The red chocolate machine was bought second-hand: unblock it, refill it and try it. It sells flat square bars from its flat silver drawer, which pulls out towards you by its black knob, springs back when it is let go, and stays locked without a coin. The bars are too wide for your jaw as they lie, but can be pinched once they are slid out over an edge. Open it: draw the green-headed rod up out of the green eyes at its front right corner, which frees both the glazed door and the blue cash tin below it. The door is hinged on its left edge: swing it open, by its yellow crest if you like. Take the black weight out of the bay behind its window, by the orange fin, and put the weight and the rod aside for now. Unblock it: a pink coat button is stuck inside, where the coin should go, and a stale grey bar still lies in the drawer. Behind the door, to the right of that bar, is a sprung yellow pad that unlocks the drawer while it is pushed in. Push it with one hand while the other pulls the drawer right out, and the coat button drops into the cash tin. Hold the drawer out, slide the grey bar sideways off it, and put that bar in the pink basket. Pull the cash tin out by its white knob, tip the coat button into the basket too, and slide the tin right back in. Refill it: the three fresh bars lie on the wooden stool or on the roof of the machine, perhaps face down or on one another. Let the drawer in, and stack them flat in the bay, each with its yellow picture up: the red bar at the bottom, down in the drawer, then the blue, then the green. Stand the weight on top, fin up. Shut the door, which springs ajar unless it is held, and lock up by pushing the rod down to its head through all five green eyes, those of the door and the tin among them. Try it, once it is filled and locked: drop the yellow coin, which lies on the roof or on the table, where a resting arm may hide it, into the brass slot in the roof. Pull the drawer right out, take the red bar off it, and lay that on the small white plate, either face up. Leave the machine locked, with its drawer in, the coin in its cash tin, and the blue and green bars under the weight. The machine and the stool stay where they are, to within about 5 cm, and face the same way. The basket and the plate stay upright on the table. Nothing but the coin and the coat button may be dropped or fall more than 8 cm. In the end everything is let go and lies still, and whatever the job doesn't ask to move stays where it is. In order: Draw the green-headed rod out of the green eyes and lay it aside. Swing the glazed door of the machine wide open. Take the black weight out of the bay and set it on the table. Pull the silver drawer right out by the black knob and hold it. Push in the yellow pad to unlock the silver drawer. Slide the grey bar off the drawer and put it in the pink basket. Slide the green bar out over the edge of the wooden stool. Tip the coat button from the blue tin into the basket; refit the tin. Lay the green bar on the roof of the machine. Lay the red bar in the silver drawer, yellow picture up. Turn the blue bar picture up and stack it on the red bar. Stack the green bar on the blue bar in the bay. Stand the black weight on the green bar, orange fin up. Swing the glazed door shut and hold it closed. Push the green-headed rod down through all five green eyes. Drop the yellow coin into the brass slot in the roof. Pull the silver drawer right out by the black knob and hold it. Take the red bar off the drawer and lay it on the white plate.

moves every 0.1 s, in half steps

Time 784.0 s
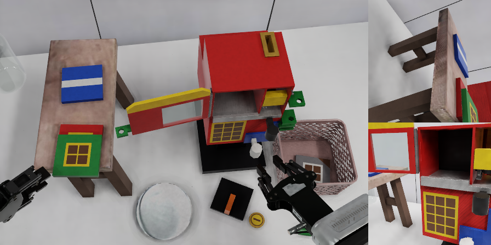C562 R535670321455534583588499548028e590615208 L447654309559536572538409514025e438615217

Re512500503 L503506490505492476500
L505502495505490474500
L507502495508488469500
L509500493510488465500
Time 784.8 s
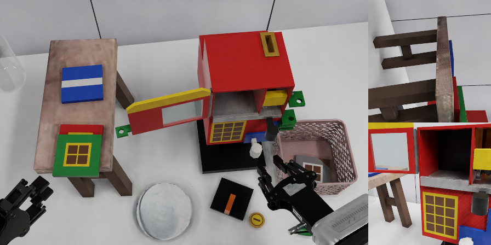C562 R535670321455535582588500548028e592615209 L448655307557510581506401508025e438615221

hold
hold
hold
R492506517500494500500 L513504512
R484514534500490500500 L525506523
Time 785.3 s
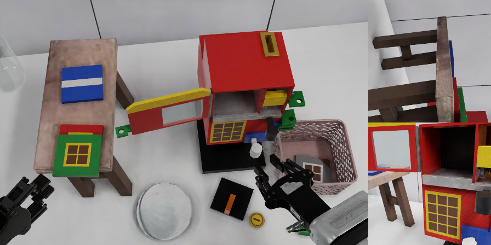C562 R534671323453535581587500550028e593616212 L449655308557510581506401508025e439615221

R483510538502492498500 L527504525
R482508530 L522504521
R485504524 L516504518
R486502520 L516504516
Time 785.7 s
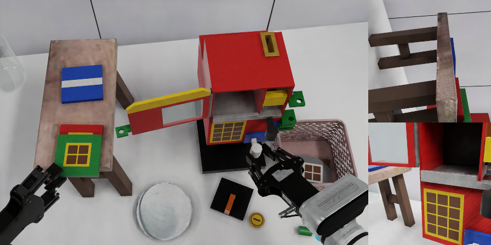C562 R532674328451535580585499552028e593618219 L453655312557510581506401508025e441616223

R490498513500500502471 L511502509498500500476
R495498505500500502471 L508502503498500500476
R500498502500500500482 L502504498500500500487
R500498502500500500482 L502506498498500500493
